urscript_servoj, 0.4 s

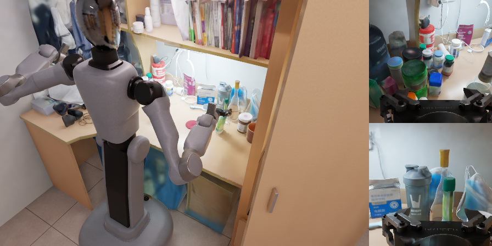R joints -97 46 38 118 43 -11 8, 499 -354 190, 97 8 -25, 8 -100 0, 99. L joints 142 -53 -112 -121 -52 35 51, 300 463 299, 75 -30 -59, -36 -93 1, 102. Camera -751 -832 1103, 67 40 -62, 51 -86 0
servoj([-1.6873, 0.8041, 0.6708, 2.0629, 0.7511, -0.1926, 0.1311]) # right
rq_move(6) # right
servoj([2.4811, -0.9172, -1.9592, -2.1175, -0.9113, 0.6124, 0.8911]) # left
rq_move(0) # left

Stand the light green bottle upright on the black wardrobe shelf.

servoj([-1.6703, 0.7975, 0.6646, 2.0463, 0.7548, -0.1906, 0.1174]) # right
rq_move(109) # right
